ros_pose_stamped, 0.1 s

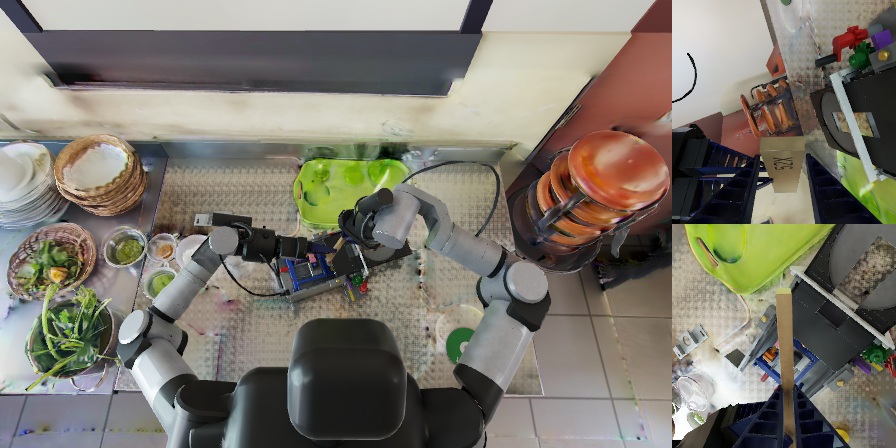R 435 -47 220, 27 30 -92, -51 -76 -40, 10. L 400 -6 202, -2 -94 -33, 26 31 -92, 39. Camera 44 -2 1171, 41 -2 -91, 0 -100 2
right_pose: {position: {x: 0.4351, y: -0.0470, z: 0.2198}, orientation: {x: -0.935, y: 0.288, z: -0.084, w: 0.188}}
right_gripper: {position: 0.0098}
left_pose: {position: {x: 0.4002, y: -0.0058, z: 0.2018}, orientation: {x: 0.112, y: 0.807, z: -0.576, w: 0.065}}
left_gripper: {position: 0.0393}

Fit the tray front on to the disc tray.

right_pose: {position: {x: 0.4353, y: -0.0469, z: 0.2201}, orientation: {x: -0.935, y: 0.288, z: -0.084, w: 0.188}}
right_gripper: {position: 0.0000}
left_pose: {position: {x: 0.4002, y: 0.0022, z: 0.2048}, orientation: {x: 0.112, y: 0.807, z: -0.576, w: 0.066}}
left_gripper: {position: 0.0401}
